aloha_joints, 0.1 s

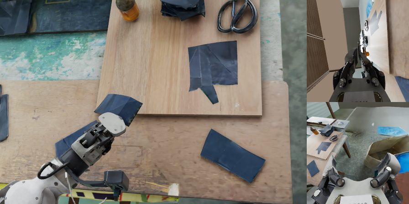R joints -80 -58 121 -131 -35 -8 79, 453 -354 283, 93 23 -28, 24 -97 -1, 126. L joints 18 4 25 -118 112 32 10, 400 273 154, 75 -65 -11, -8 8 -99, 2. Camera 165 5 885, 34 24 -91, 8 -97 -23
[0.307, 0.068, 0.428, -2.058, 1.950, 0.560, 0.167, 0.02, -1.399, -1.010, 2.119, -2.280, -0.613, -0.139, 1.384, 1.00]

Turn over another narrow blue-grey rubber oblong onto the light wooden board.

[0.309, 0.094, 0.431, -2.085, 1.952, 0.572, 0.151, 0.00, -1.399, -1.010, 2.119, -2.280, -0.613, -0.139, 1.384, 1.00]
